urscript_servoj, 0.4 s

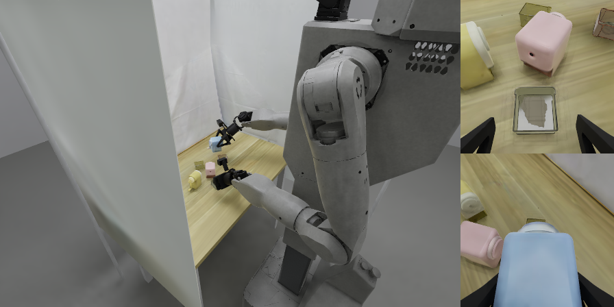R joints -14 -30 29 87 -11 -24 39, 613 -98 141, 43 69 -58, 85 -53 0, 54. L joints -22 4 -15 -105 -4 27 2, 455 67 66, 78 -24 -57, -30 -95 0, 73. Torso joints -205. Base. Head 0 64. Camera -123 733 826, 50 -65 -57, -79 -61 0
servoj([-0.2414, -0.5308, 0.5068, 1.5170, -0.1953, -0.4249, 0.6801]) # right
rq_move(102) # right
servoj([-0.3885, 0.0662, -0.2617, -1.8272, -0.0653, 0.4755, 0.0335]) # left
rq_move(48) # left
set_torso([-0.205])
set_base([0.000, 0.000, 0.0000])
set_head([0.0000, 1.1240])

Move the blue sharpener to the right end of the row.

servoj([-0.3018, -0.5289, 0.5081, 1.3799, -0.1969, -0.3507, 0.7180]) # right
rq_move(133) # right
servoj([-0.3860, 0.0708, -0.2705, -1.8265, -0.0489, 0.4751, 0.0183]) # left
rq_move(50) # left
set_base([0.000, 0.000, 0.0003])
